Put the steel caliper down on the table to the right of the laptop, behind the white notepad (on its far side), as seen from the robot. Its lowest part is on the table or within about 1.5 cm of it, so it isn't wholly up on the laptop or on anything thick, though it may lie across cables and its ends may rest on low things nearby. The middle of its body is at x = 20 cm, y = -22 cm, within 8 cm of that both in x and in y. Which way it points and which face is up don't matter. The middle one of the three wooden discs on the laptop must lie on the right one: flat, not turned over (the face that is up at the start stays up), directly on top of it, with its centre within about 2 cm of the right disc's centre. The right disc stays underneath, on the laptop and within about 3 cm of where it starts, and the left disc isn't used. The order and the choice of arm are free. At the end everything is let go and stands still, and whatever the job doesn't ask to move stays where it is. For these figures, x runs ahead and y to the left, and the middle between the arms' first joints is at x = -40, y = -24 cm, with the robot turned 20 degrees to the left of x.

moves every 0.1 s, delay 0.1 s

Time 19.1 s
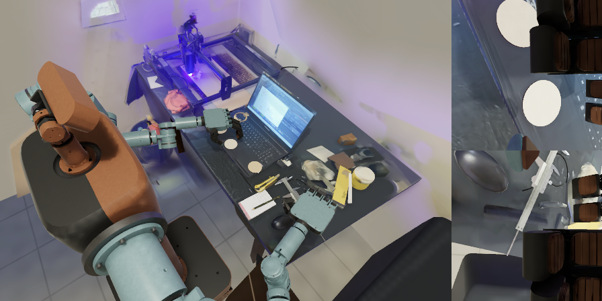C553 R564710343504599511409509459052e523685229 L497726435505600493585500553069e376701414

hold
hold
hold
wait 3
L502508500500496500500
L504516500499492501500
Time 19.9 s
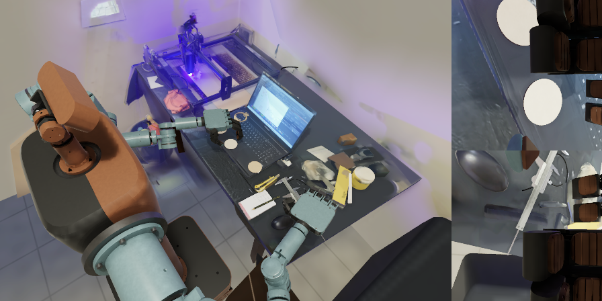C553 R564710343504599511409508459052e523685229 L497727436505600494584499555069e377701411

L504520498498493501500
L504520497498495501500
L502515498498497500500
L500510499
L500506500
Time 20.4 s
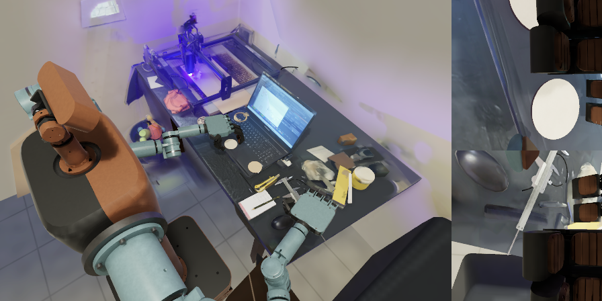C553 R564710343504599511409508459052e523685229 L499736435504600492579501561069e383701398

hold
L494500498
L487500497
L483501496
L481500495
